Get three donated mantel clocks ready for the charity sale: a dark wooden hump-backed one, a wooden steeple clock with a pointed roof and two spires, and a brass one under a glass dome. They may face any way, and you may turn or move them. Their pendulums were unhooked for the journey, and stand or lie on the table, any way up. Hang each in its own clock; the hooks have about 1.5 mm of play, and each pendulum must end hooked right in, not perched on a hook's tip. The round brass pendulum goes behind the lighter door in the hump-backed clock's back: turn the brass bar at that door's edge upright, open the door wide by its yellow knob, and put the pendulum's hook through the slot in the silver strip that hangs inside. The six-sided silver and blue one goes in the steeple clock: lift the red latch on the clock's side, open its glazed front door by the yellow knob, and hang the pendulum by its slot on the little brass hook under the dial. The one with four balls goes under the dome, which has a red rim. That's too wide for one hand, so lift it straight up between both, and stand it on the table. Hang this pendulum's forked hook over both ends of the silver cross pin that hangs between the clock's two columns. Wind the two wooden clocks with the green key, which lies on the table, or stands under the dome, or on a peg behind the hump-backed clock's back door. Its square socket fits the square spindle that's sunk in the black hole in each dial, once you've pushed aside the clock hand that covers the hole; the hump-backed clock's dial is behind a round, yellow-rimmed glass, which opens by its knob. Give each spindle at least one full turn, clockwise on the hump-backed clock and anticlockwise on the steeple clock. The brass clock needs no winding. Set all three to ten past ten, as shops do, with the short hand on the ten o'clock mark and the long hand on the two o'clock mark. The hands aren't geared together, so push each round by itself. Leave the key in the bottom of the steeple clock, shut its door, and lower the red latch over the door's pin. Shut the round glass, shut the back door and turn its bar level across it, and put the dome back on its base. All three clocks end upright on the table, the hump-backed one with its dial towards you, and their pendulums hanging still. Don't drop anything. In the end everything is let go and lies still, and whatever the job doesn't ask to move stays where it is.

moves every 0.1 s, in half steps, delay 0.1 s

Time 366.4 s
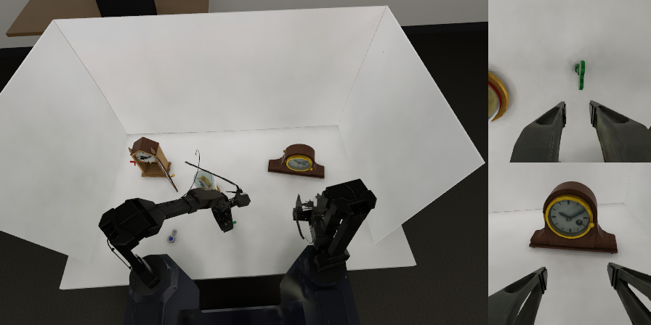C558 R556733363495533594600497506066 L473752339505600500531498405025

L513502504501506504500
L509500503
L508500501
L508500501
L506500501
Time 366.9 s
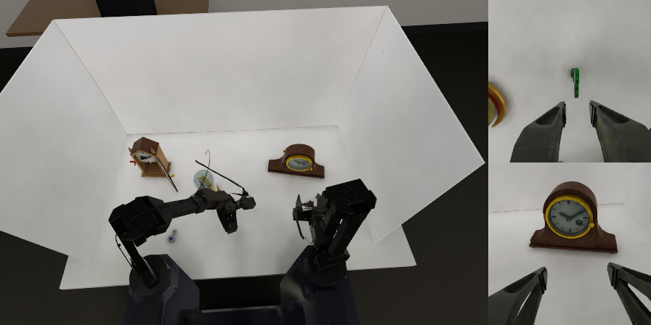C558 R556733363495533594600497506066 L475753339501600500529499404025

L506500501
L504500499
hold
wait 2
L508510501
L515518504
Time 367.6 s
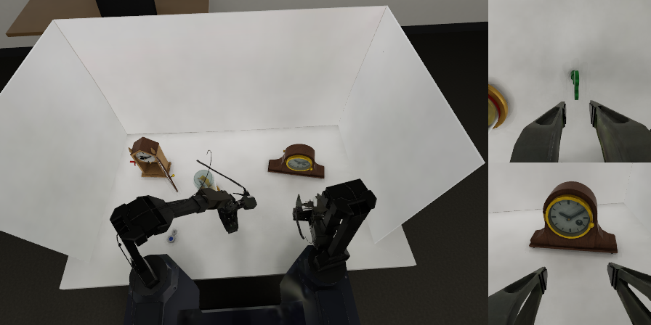C558 R556733363495533594600497506066 L476753339501600500528499404025

L515516504
L511516504
L509518505
L507518503
L505512503
